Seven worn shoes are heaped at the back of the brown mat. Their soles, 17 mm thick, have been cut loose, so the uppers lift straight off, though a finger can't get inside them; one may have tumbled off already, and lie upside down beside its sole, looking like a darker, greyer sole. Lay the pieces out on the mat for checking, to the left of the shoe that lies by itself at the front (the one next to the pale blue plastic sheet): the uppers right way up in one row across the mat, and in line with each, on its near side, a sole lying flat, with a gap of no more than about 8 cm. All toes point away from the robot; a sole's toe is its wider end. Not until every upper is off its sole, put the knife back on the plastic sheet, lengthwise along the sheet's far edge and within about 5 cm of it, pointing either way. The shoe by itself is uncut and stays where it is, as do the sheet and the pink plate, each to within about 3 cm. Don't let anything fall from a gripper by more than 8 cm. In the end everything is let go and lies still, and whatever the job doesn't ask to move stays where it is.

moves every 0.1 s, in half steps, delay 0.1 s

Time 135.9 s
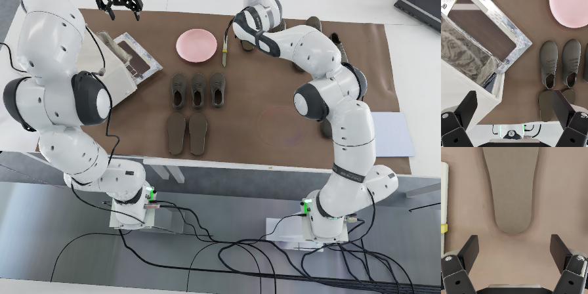C571 R532760475504599515599495510082e579681356 L412696440503600492600496493088e405641326

R492524529497492512500
R494524528497494512500
R493524522497494512500
R491522517495492510500
R489522511495492510500
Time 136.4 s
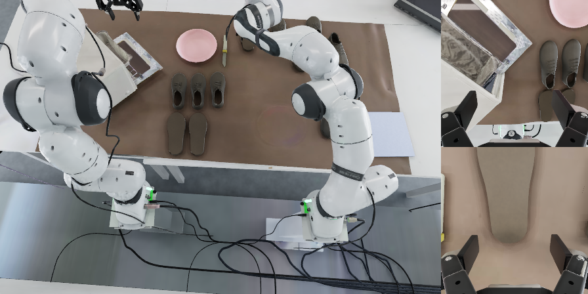C571 R534761478503599516599495509082e579685358 L412696440503600492600496493088e405641326

R487520509495492510500
R484520507495492510500
R486520507495492510500
R488518507497494508500
R494514506498496506500
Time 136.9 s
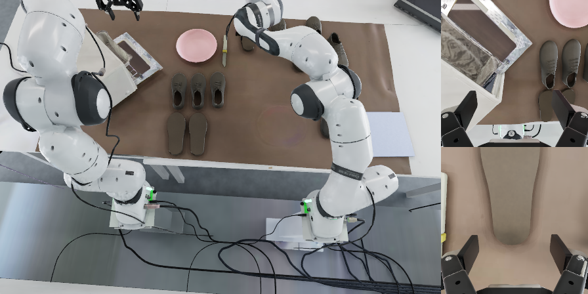C571 R532762479500599514599498512082e579688359 L412696440503600492600496493088e405641326

R496508504
hold
R496496500
R498496498
R498498496
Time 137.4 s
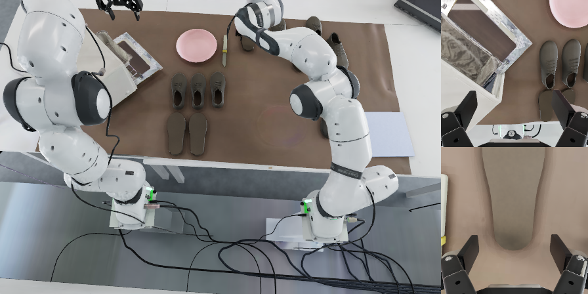C571 R532763480499599514599500513082e579690360 L412696440503600492600496493088e405641326

R498498496
R498498496
R498498496
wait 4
R502518498
R502534498
R502546498
R504550498
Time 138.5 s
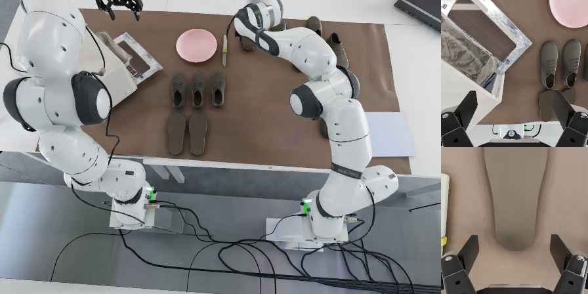C571 R532766479498599514599500513082e579690360 L412696440503600492600496493088e405641326

R504546500
R504540500
R504534502
R504530504
R504530504
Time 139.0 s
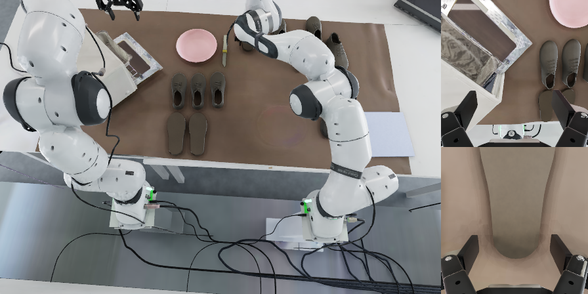C571 R531771479498599513599500514082e579691360 L412696440503600492600496493088e405641326

R504530504
R504528504
R504522504
R504516504
R504512504
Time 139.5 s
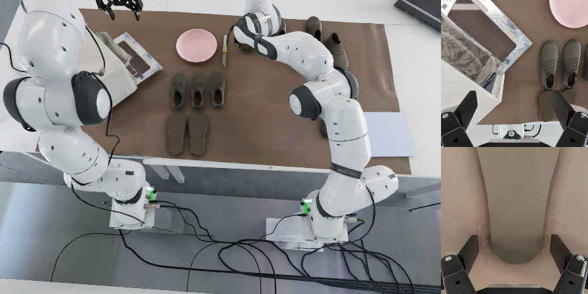C571 R531774479498599513599500514082e579692360 L412696440503600492600496493088e405641326

R504510504
R506510504
R506508504
R504504504
hold
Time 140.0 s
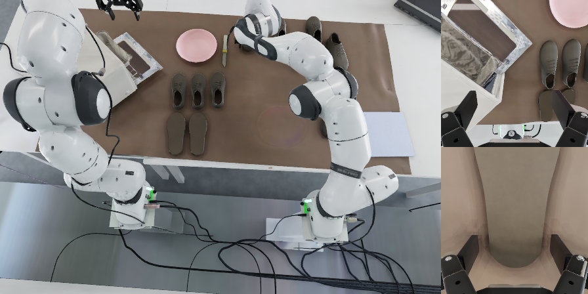C571 R532776479498599513599500514082e579692361 L412696440503600492600496493088e405641326

hold
hold
hold
R500498502500502500460
R500496502500502500460
R500496502500500500460
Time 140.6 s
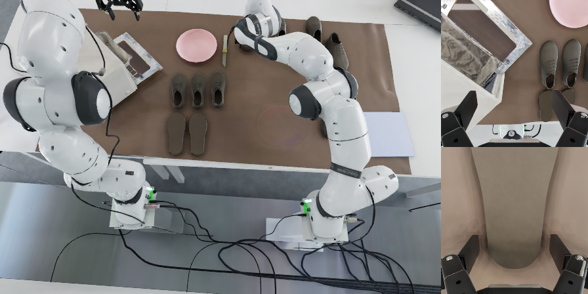C571 R532776479498599513599500513064e579692361 L412696440503600492600496493088e405641326

R500496500500500500460
R500496500500500498460
R500496500500500498460
R500448500500500498460
R500400500
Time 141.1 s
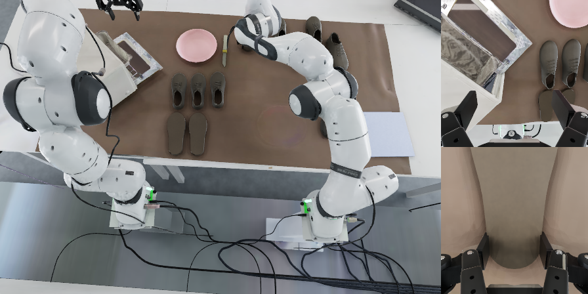C571 R532775479498599513599500513056e579692361 L412696440503600492600496493088e405641326

R500406500
R500428498
R500466494
R500492494
R500502494
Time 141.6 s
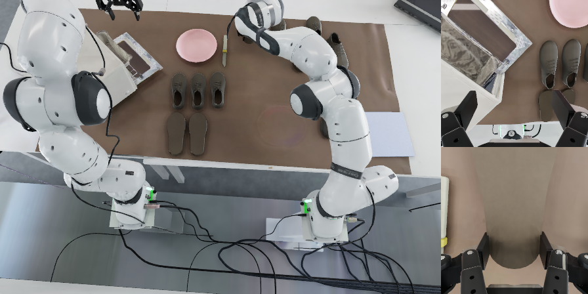C571 R532763480498599514599500512056e580690360 L412696440503600492600496493088e405641326

R500502494
R498500496
hold
hold
hold
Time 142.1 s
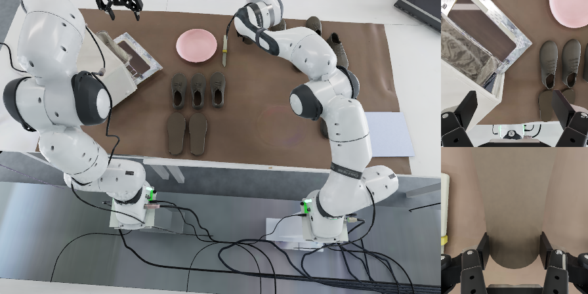C571 R532763479499599513599500512056e579689359 L412696440503600492600496493088e405641326

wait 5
R497494482
R492488464
R484486437
R480482411
R483482391
R492484400
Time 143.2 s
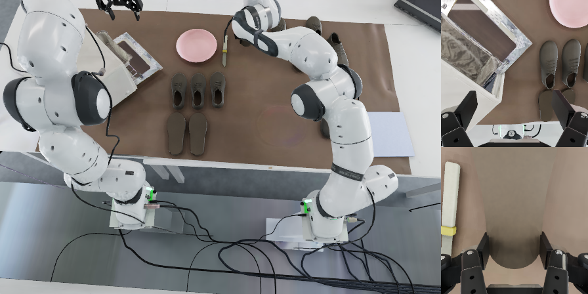C571 R527762473498599514599500514056e579682355 L412696440503600492600496493088e405641326

R497488396500506500490
R497492394500506500490
R495496388502506500490
R496498402
R493496398
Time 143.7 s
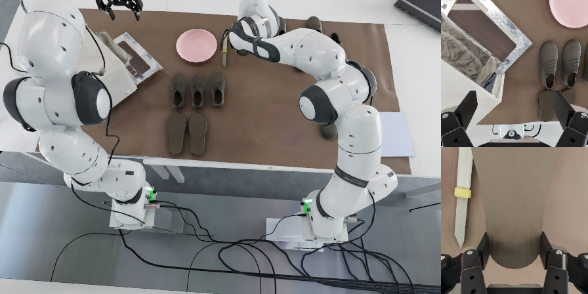C571 R523761457498599513599500512056e580668346 L412696440503600492600496493088e405641326

R493494396502504500490
R491494390
R494494404
R494494402502504500490
R491494398502506500490
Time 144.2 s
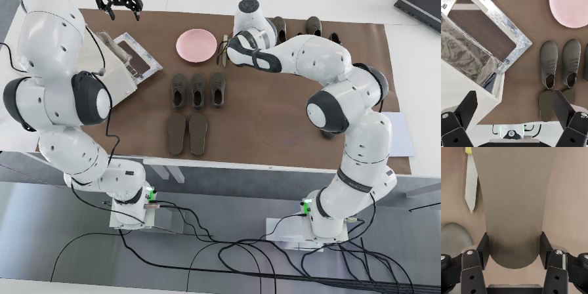C571 R520760442499599512599500511056e581659337 L412696440503600492600496493088e405641326

R489496392504506500490
R492496408504504502490
R492496404
R494494402504504502490
R491494394504506500490
